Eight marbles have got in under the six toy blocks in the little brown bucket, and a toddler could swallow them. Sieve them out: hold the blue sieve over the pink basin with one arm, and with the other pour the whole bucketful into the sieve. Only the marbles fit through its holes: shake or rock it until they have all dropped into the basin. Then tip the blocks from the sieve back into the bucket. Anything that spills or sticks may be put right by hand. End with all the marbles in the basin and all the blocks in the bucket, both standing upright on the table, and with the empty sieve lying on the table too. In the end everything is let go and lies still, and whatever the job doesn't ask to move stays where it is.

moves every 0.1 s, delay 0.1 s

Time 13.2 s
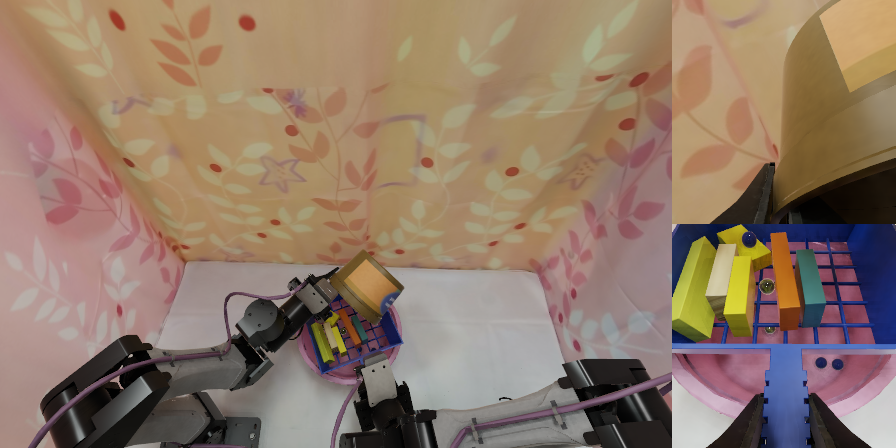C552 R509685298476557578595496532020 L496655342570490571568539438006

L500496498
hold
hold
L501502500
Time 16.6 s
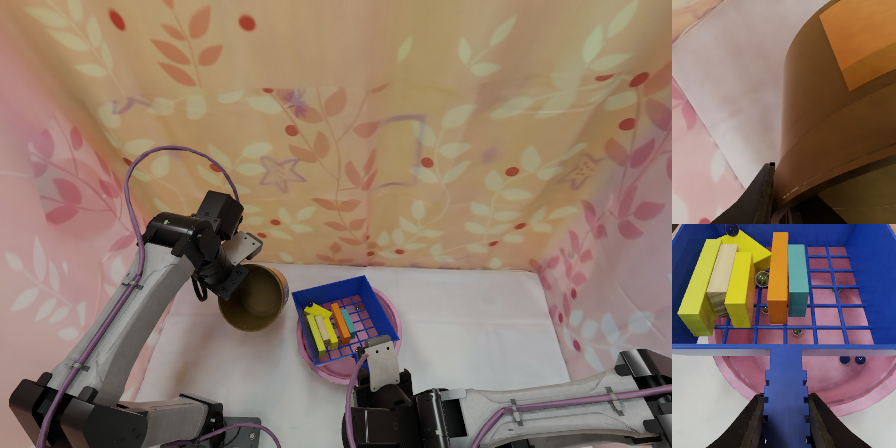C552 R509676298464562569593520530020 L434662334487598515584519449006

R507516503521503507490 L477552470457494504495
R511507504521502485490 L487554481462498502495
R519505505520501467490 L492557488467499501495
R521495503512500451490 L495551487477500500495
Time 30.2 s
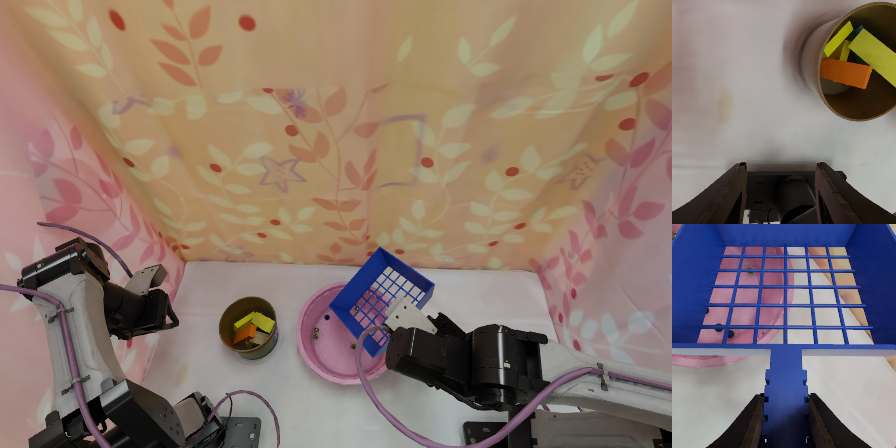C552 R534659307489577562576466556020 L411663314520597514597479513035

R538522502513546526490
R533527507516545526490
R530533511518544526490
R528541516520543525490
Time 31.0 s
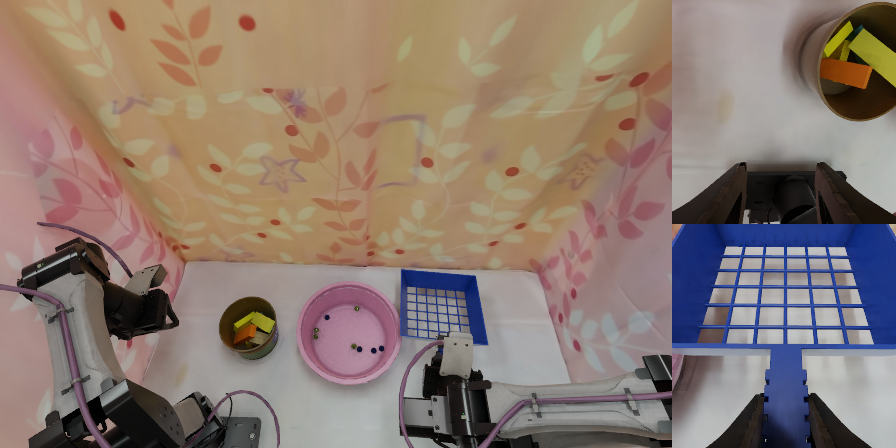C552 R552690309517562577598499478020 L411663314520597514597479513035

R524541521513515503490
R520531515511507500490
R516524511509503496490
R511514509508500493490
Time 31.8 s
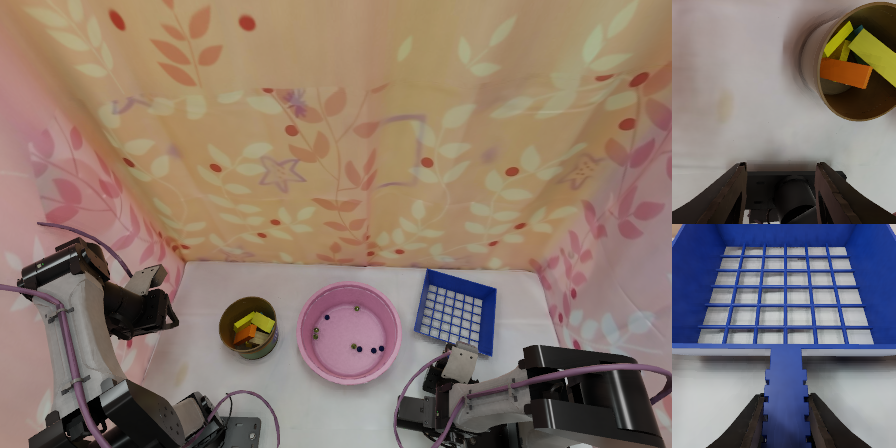C552 R559706313526553581594504467020 L411663314520597514597479513035

R511502501500501494529
R511502501500501493524
R514502500499501491500
R514501500499501491500
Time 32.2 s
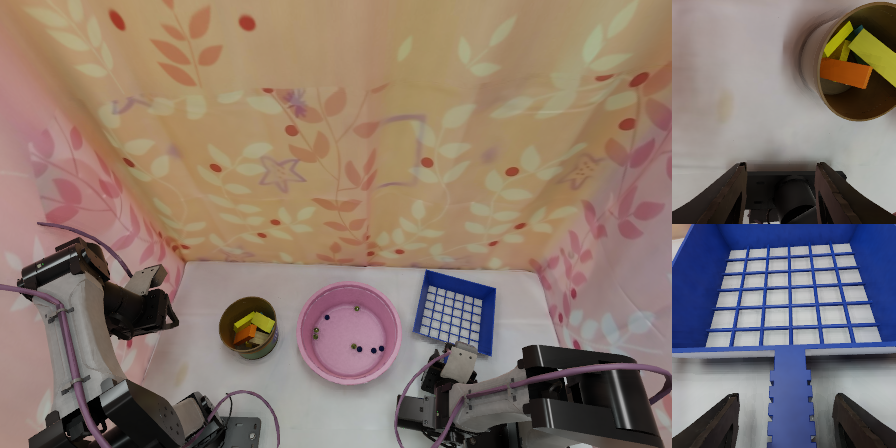C552 R558707314526553581594505466048 L411663314520597514597479513035

R511500500500500492500
R512495499499500491500
R513491498499500490500
R511479499497498489500
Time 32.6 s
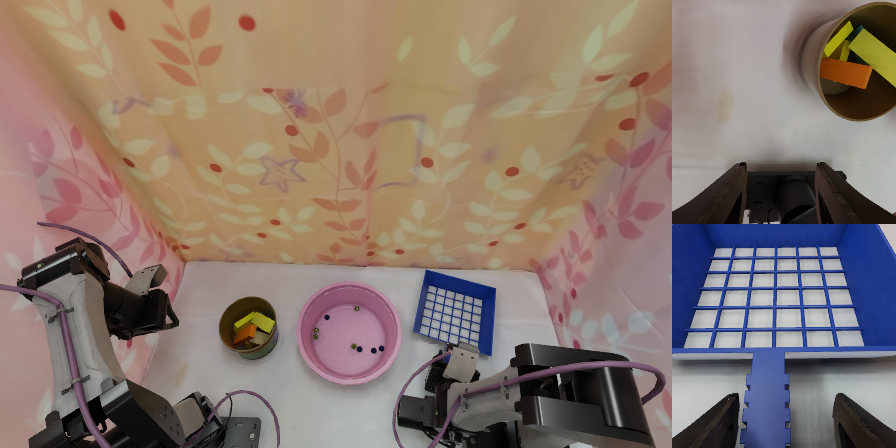C552 R562707313531552579594497466048 L411663314520597514597479513035

R507467500495497488500
R499453505491497490500
R494446508487497489500
R492447510487499492500
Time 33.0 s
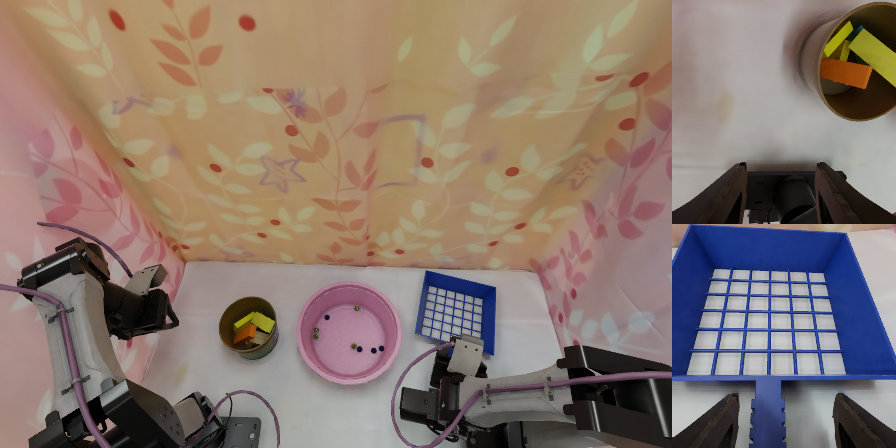C552 R561695315533555577594493466048 L411663314520597514597479513035

R491451511488499493500
R494468506491499495500
R496481503493498497500
R498492499495498498500
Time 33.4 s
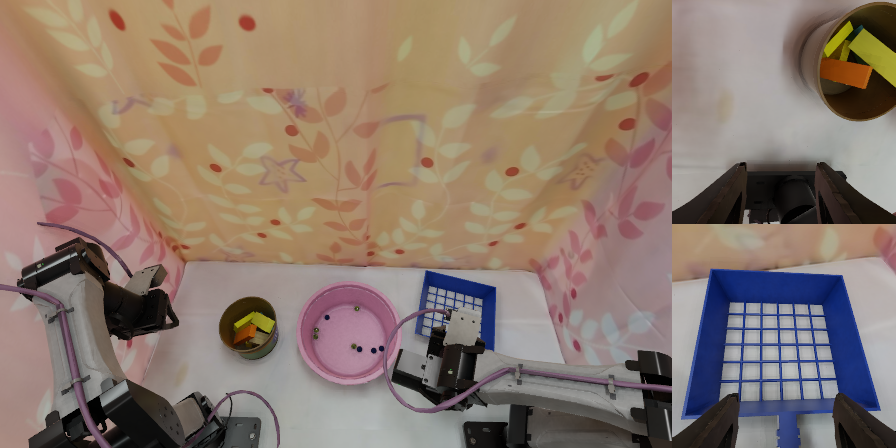C552 R559682319535559573593487465048 L411663314520597514597479513035

R498495499497498500500
R495495500498499502500
R494495500499499503500
R494495500499499504500
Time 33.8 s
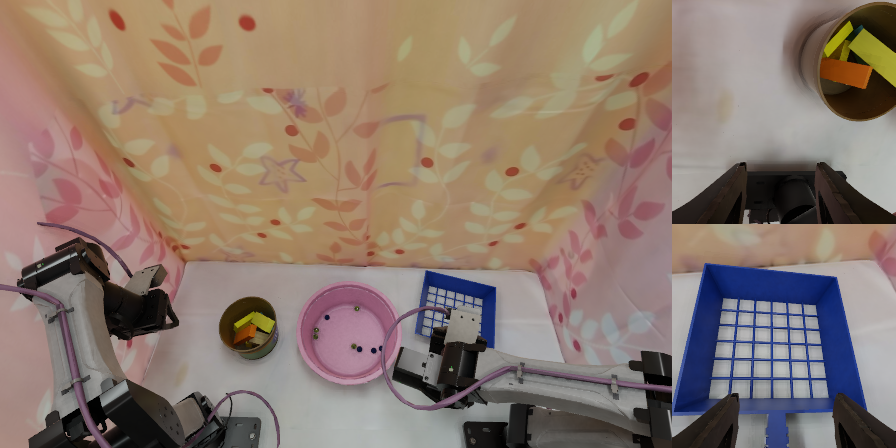C552 R560682319537559572593483466048 L411663314520597514597479513035

R494495500499499504500
R494495500499500503500
R496497500
hold
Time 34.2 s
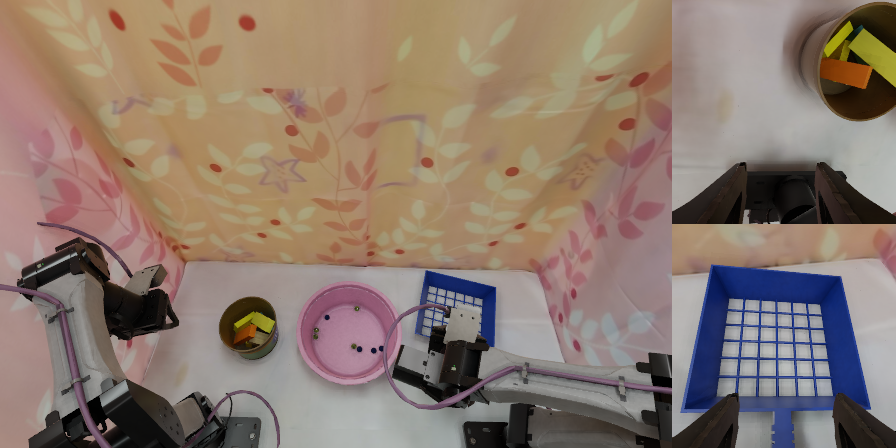C552 R558681319534561572593486467048 L411663314520597514597479513035

hold
hold
hold
hold
hold
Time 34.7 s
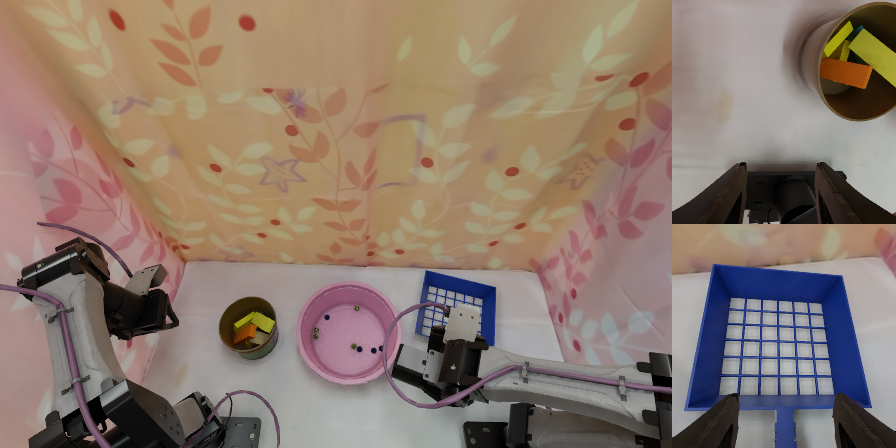C552 R558681319535561571593485467048 L411663314520597514597479513035

hold
hold
hold
hold
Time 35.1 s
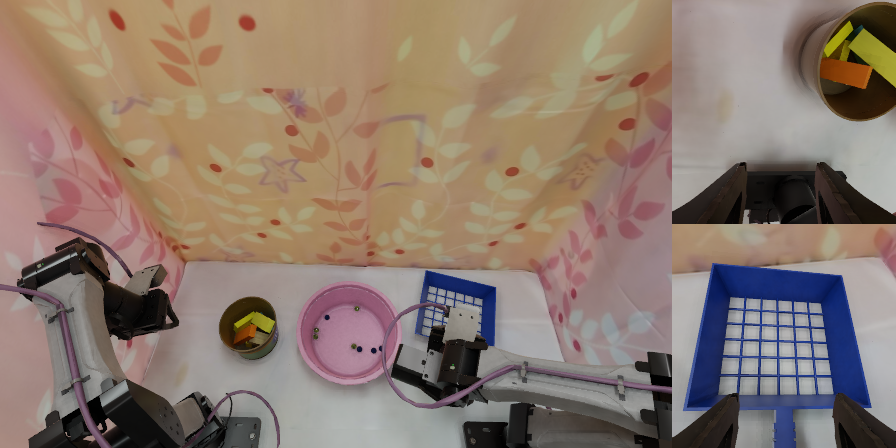C552 R558681319535561571593485467048 L411663314520597514597479513035

hold
hold
hold
hold
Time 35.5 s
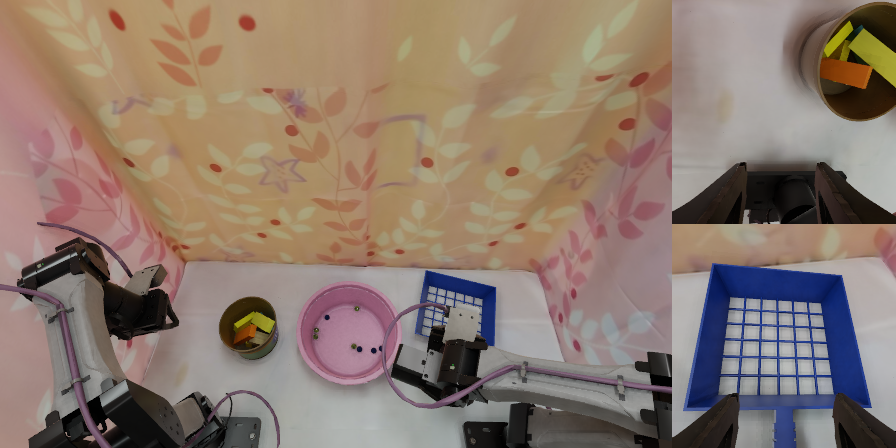C552 R558681319535561571593485467048 L411663314520597514597479513035

done
